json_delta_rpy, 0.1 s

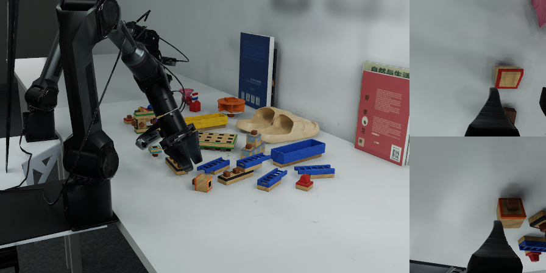R 246 -251 61, 32 -38 -87, 77 63 1, 47. L 457 457 65, 25 10 -96, 37 -93 0, 48. Camera -200 -1169 451, 44 84 -30, 89 -46 1

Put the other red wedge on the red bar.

{"right": {"grip": 0.48}, "left": {"grip": 0.49}}
